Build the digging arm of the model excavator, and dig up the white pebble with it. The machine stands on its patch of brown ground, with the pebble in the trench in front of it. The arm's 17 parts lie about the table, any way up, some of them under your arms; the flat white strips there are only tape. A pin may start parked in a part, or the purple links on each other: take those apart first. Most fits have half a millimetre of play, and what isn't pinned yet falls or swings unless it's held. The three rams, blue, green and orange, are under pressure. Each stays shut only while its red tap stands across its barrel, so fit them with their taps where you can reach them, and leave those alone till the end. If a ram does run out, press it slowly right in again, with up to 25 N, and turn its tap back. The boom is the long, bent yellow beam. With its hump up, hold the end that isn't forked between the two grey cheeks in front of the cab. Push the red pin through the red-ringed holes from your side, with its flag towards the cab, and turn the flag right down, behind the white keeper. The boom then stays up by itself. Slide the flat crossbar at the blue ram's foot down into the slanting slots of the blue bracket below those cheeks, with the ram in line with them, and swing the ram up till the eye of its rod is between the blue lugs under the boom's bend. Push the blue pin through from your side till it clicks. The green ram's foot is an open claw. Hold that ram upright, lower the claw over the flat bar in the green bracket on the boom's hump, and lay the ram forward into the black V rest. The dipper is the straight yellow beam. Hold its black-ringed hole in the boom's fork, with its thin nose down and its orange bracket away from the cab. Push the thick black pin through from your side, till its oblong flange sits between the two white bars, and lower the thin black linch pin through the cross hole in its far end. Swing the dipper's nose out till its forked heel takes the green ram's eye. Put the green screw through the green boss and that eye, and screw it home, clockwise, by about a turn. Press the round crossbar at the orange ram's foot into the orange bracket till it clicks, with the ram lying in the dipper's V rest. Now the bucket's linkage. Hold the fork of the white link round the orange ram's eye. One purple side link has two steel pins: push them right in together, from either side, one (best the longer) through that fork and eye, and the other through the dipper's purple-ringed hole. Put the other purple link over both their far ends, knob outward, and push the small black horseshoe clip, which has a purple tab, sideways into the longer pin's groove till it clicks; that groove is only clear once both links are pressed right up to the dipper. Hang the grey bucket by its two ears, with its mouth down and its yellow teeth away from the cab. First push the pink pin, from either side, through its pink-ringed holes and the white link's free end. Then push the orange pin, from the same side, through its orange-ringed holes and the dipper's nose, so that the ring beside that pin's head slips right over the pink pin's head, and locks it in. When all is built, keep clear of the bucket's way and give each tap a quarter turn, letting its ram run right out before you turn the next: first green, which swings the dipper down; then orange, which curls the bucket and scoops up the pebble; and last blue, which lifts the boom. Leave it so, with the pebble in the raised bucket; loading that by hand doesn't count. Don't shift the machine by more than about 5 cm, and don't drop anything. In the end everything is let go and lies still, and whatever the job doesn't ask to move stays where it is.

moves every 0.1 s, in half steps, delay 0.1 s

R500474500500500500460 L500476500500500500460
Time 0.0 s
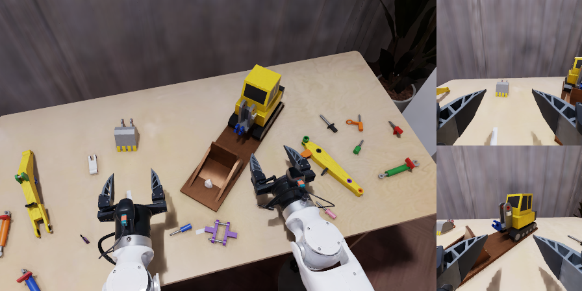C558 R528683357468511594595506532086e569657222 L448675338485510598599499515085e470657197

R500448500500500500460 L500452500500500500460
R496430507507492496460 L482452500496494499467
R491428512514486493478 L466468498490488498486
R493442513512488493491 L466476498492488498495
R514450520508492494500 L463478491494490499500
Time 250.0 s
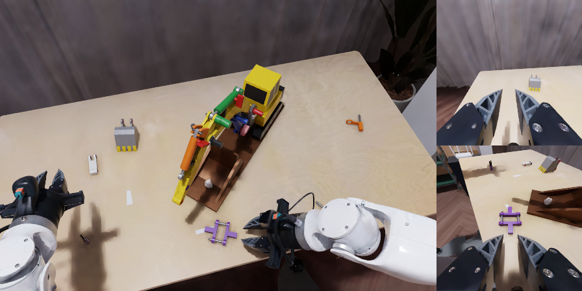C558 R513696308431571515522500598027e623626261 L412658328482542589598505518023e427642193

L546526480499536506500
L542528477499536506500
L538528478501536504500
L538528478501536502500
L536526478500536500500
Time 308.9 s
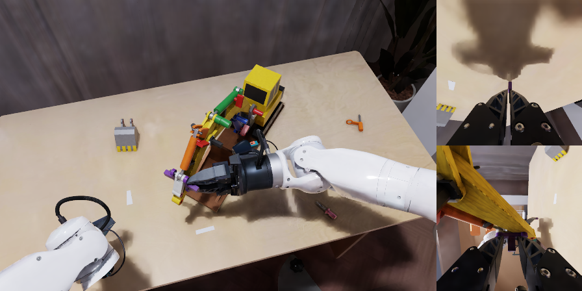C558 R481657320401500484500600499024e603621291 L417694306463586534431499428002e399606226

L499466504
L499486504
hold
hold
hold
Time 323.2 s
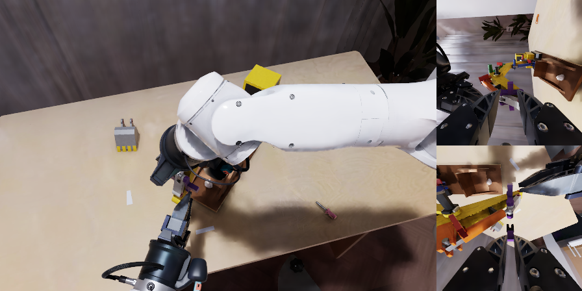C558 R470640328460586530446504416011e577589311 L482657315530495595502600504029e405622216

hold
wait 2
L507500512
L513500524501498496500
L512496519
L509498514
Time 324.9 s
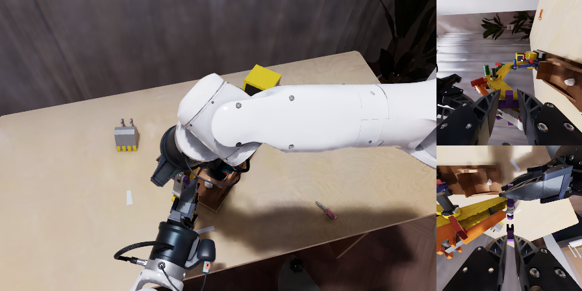C558 R470641328460586530446504416011e577589311 L485657324529495596503600505029e408627221

L502500500500500498471
L502498500500500500485
L502500499500500500489
L502500499500500500489
L503500497500500500489
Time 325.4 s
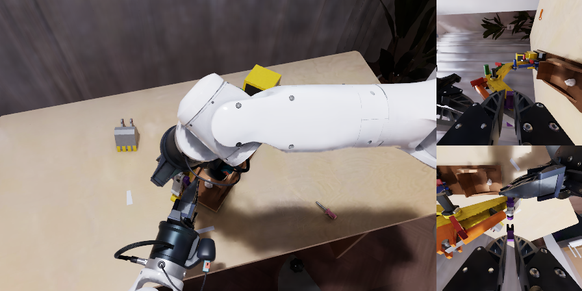C558 R470641328460586530446504416011e577589311 L485657324529495596503600505012e408628221

L503500497
L505500497
L505500497
L505500497
L505500497
L505500497
hold
hold
hold
hold
L500500500
L498500500
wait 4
R502502499 L498498500499500498490
R503504497502498500490 L500498500499502496490
R503506497
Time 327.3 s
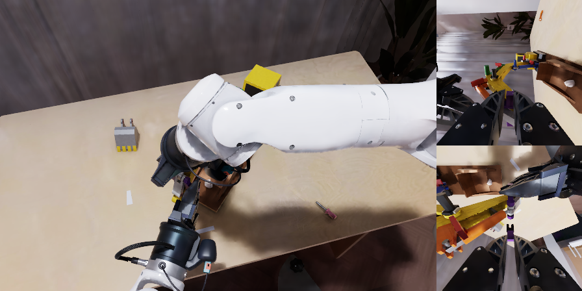C558 R470641328459586531447505416011e577589311 L486657324530495595505600504012e408628221

R503508495500496502490e509484498
R505506497e511480498 L496500501
R508504502502498499490 L496500501
R502506499
R500506498
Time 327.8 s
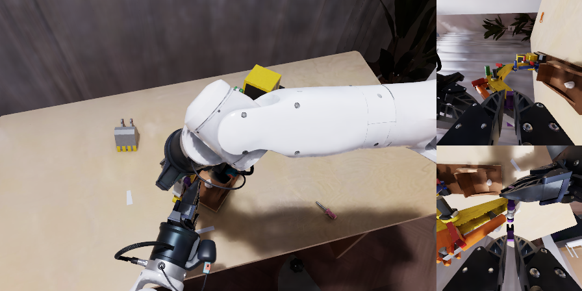C558 R471642327458586530448505414011e579587311 L486657323530494595505600504012e408627221

R500508500e502484499
R500508500e502482499
R506502501
R506500499
R505500497
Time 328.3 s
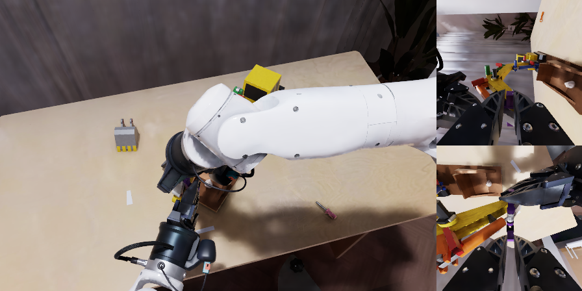C558 R472644327458586530449505414011e579585311 L486657324530494595505600504012e408627221

R505500497
R505500497e507480497
R505500497e507478497
R507500497
R504500499
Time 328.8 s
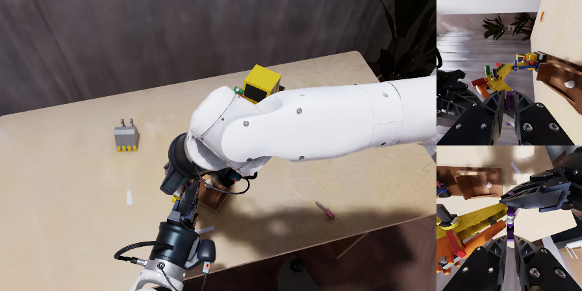C558 R473644326458586530449505414011e580583310 L486657324530494595505600504012e408627221

R502502499
hold
R500504498
R500506500e500486498
R500504500e498482500
R500502500
R498502501
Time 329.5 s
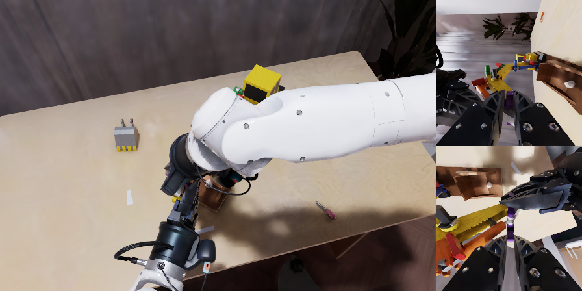C558 R473644326458585530449505414011e581581310 L486657324530494595505600504012e408627221

hold
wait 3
R500502500
Re500488498
Re500488498
hold
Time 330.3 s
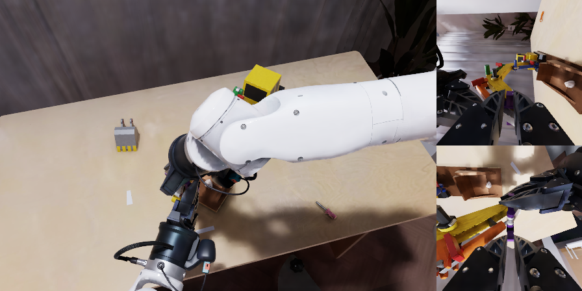C558 R473645326458586530449505414011e580580310 L486657324529494595505600504012e408627221

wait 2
R500502500
R500504500499502498490
R500506500
R498506500
R500506500
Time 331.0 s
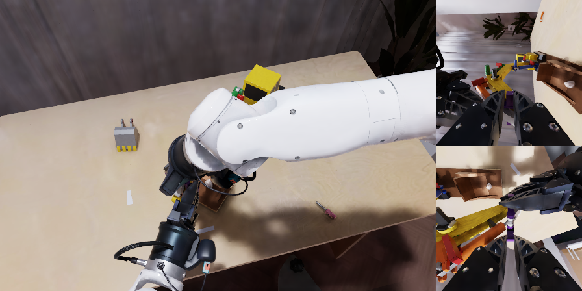C558 R473645326459586530448505415011e579579310 L486657324529494595505600504011e408627221

R500506500
R500508500
R500508500
R500510498
R500510498
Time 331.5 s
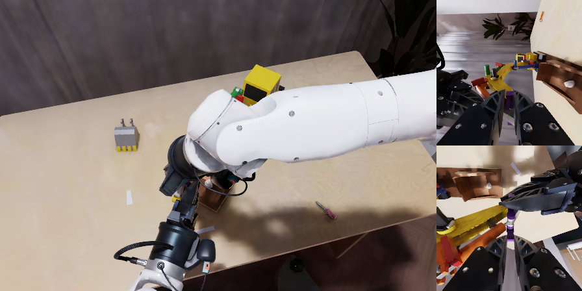C558 R472646326459586530448505415011e579580310 L485657324529495595505600504012e408627221

R502512499e498494500
R502514499e498494500
R502514499
R503516497
R505516497
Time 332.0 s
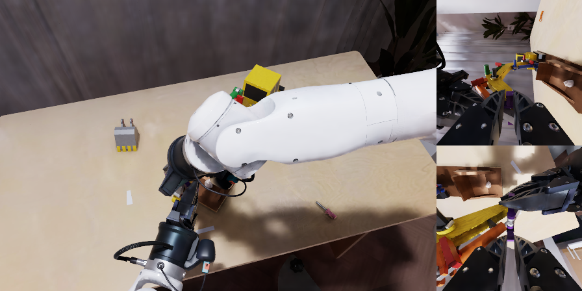C558 R472647327458586531448505415011e579579310 L485657324529495596505600504011e408627221

R500500500500500500490
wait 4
R500502500500500500514 L502498500500500500514
R500502500500500500508 L502498500500500500514
L500500500498498500510
L498504501
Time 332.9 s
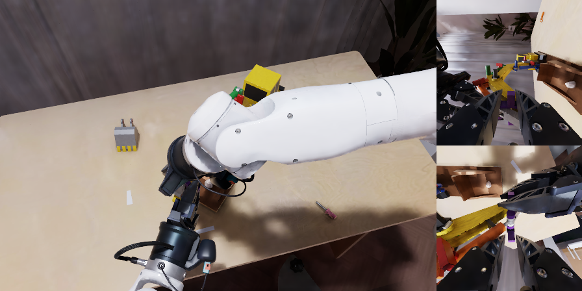C558 R472647327458586531448505415020e579579310 L486656324529494595505600505023e408627220

L498506501
L498506501
R511478490 L489508479498500500540
R523456483 L482512455500500502540
R516434502 L476514453494500499535
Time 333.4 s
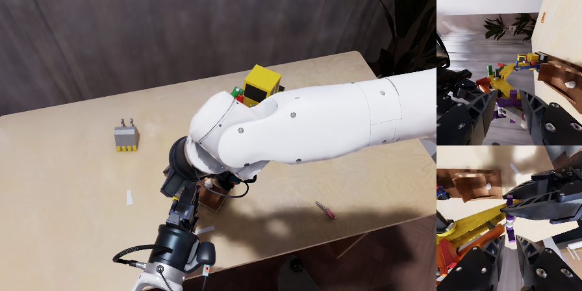C558 R474645325459586530448505415019e580578310 L485656321529493595505600505048e407626219

R507430522500502502500 L476508462489498495516
R504436528 L478502470491498496506
R513438530500506502509 L476500482488498491500
R522436530497510503509 L471500493482496488500
R523430534499512506505 L468494497483496486500
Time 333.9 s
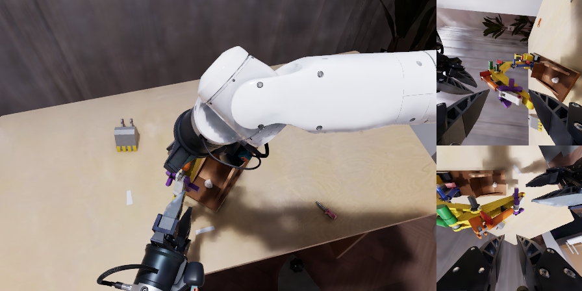C558 R477630330459586530445503416025e584571307 L480656313529500596512599496073e403619213

R515454522499508504500 L478498499488498491500
R528462519497514505500 L474500504484496490500
R546460521492522506500e538474476 L467500509477494482500
R537464519494518507500e532476479 L471494508485494486500
R542478514492522506500 L471498512481492485500
